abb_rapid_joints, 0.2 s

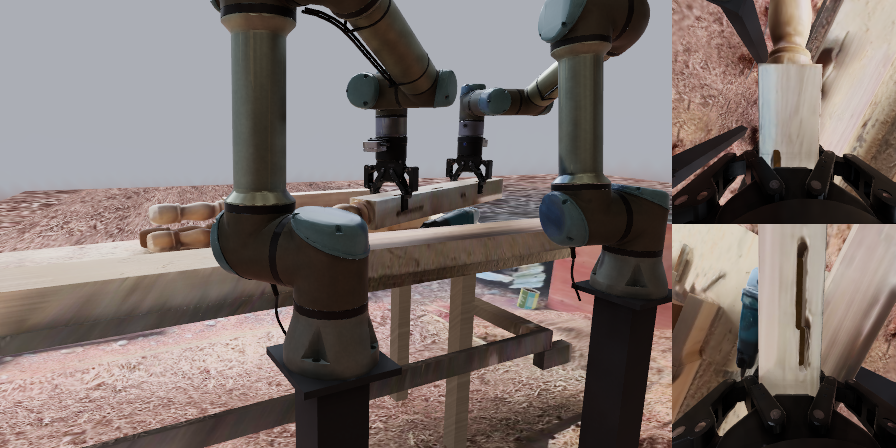R joints 75 -82 106 -114 -90 -128, 532 -368 165, -1 1 -100, -91 -41 0, 77. L joints 31 -88 111 -114 -91 8, 355 33 173, -1 0 -100, 92 40 -1, 77. Camera -649 688 371, 88 -44 -20, -45 -89 0
T_ROB_R: MoveAbsJ [75.3,-82.0,106.0,-114.2,-89.6,-128.0], vmax, fine, tool0;
T_ROB_R: g_MoveTo 76.6;
T_ROB_L: MoveAbsJ [31.3,-87.9,111.4,-113.5,-91.0,8.1], vmax, fine, tool0;
T_ROB_L: g_MoveTo 76.7;

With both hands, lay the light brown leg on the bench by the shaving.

T_ROB_R: MoveAbsJ [76.6,-81.6,105.7,-114.3,-89.6,-125.8], vmax, fine, tool0;
T_ROB_R: g_MoveTo 35.7;
T_ROB_L: MoveAbsJ [32.9,-88.4,112.1,-113.8,-90.7,10.4], vmax, fine, tool0;
T_ROB_L: g_MoveTo 36.8;
